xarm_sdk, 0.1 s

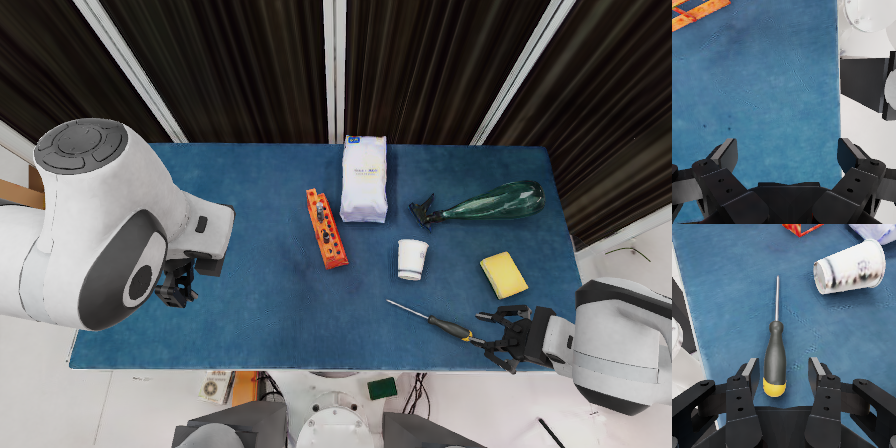R 300 -289 81, 25 63 -73, 94 -34 3, 43. L 328 250 302, -5 4 -100, -100 3 5, 85. Camera 183 15 879, 38 3 -92, 8 -100 0
right.set_servo_cartesian([299.5, -289.2, 81.0, 177.6, -42.8, 71.6])
right.set_gripper_position(431)
left.set_servo_cartesian([327.5, 249.6, 302.1, 177.3, 2.4, -91.9])
left.set_gripper_position(849)

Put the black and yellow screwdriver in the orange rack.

right.set_servo_cartesian([290.6, -287.9, 60.9, 179.3, -41.8, 70.4])
right.set_gripper_position(429)
left.set_servo_cartesian([326.4, 248.6, 304.2, 178.5, 0.7, -91.4])
left.set_gripper_position(850)
